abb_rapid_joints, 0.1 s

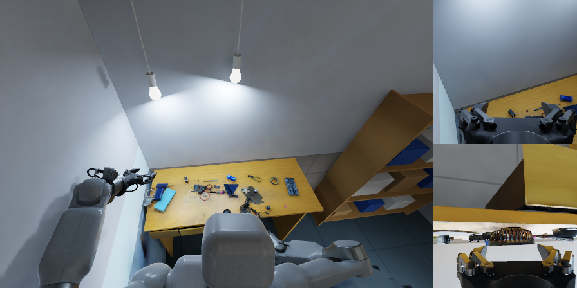R joints 10 15 -104 114 -121 -36 -29, 452 -194 33, 85 45 -27, -47 88 0, 83. L joints 34 74 -6 -115 -136 27 33, 415 334 517, 78 -23 -59, -26 -97 3, 89. Camera -84 11 1212, 70 0 -71, 2 -100 1
T_ROB_R: MoveAbsJ [9.8,15.1,-103.8,114.2,-121.0,-35.7,-29.0], vmax, fine, tool0;
T_ROB_R: g_MoveTo 83.2;
T_ROB_L: MoveAbsJ [33.9,74.2,-6.3,-114.8,-135.7,27.0,32.6], vmax, fine, tool0;
T_ROB_L: g_MoveTo 89.4;

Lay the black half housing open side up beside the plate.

T_ROB_R: MoveAbsJ [12.6,8.5,-103.7,119.0,-121.5,-32.3,-26.1], vmax, fine, tool0;
T_ROB_R: g_MoveTo 83.3;
